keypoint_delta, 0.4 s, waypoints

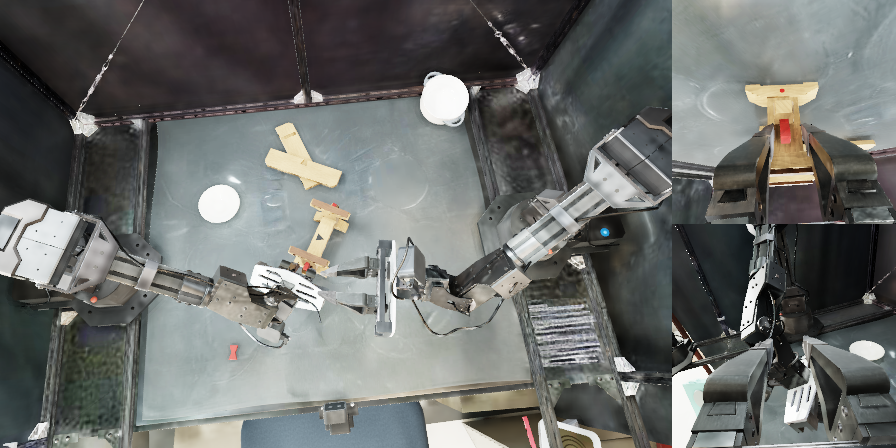R -25 640 112, -100 -3 7, 6 16 98, 26. L -82 854 181, 20 85 48, -93 0 38, 23. Camera 923, -1 95 31, 100 2 0

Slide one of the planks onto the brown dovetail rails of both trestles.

R500500500500499495500501504 L492477492496500500506499497
